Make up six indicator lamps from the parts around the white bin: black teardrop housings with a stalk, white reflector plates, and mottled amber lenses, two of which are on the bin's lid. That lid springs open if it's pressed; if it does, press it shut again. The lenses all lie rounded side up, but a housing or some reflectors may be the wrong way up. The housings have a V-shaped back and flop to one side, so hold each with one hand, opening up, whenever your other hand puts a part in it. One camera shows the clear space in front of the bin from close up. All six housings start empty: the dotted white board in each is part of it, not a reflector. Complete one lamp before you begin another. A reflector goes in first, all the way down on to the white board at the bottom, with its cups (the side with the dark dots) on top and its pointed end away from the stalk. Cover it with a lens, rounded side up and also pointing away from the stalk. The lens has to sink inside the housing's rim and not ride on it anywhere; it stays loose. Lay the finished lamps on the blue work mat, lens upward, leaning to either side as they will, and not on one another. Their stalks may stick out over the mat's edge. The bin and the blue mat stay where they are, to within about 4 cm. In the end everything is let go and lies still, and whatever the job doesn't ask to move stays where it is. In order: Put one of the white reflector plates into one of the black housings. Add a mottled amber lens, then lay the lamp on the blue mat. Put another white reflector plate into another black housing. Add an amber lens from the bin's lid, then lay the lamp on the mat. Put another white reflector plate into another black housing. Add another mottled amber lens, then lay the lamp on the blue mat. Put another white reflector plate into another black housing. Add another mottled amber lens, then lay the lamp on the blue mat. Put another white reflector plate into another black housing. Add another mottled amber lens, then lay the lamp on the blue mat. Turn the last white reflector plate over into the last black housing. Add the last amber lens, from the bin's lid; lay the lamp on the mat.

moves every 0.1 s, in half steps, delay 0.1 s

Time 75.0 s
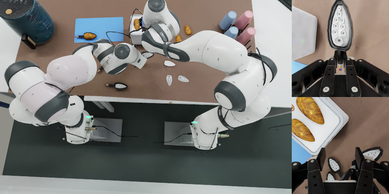C577 R499743401492596526568524431057e581649298 L489772379517591538516536408015e412649287

R431492623534402460500
R431490623531404456500
R436500614527414457500
R444510604523422458500
R461530573513448469500
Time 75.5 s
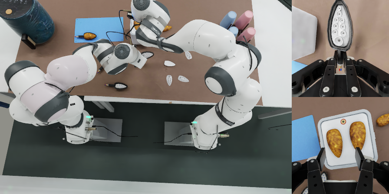C577 R489740422496589545599511488057e576656312 L489772379517591538516536408015e412649287

R476546549507468481500
R486544527500484490500
R490536516499490494500
R492520511500492498500
R494510511500494498500
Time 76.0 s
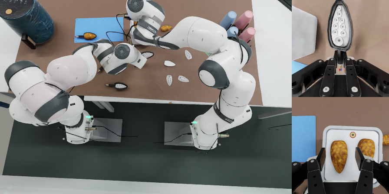C577 R486746428498588548600500504057e572660319 L489772379517591538516536408015e412649287

R494508511
R496508511
R496510511
R495510509
R495510509
R495508507
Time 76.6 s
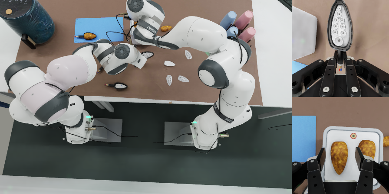C577 R486747429497588548600500506057e572661319 L489772379517591538516536408015e412649287

R497504505
hold
hold
hold
hold
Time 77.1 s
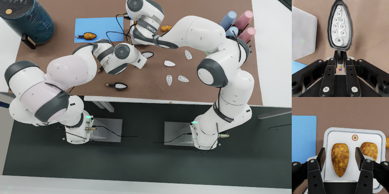C577 R485748430497588548600500507057e572662321 L489772379517591538516536408015e412649287

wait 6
R502510498
R502520498
R502530498
R499538496
R499536496
R497532496
R497522496
